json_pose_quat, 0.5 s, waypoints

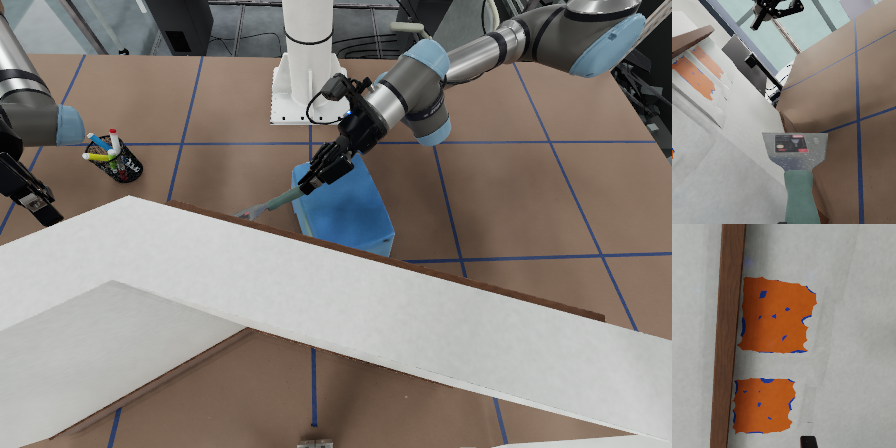R 618 -345 351, 70 66 -27, -13 -24 -96, 0. L 516 -7 251, 54 -72 -43, -76 -20 -61, 26. Camera 803 9 703, -41 7 -91, 6 100 5
{"right": {"position": [0.618, -0.345, 0.351], "rotation": [0.546, -0.744, 0.282, -0.262], "gripper": 0.000}, "left": {"position": [0.516, -0.007, 0.251], "rotation": [0.049, 0.564, -0.630, 0.531], "gripper": 0.026}}

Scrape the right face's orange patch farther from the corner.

{"left": {"position": [0.524, -0.042, 0.273], "rotation": [-0.034, 0.537, -0.638, 0.551], "gripper": 0.000}}
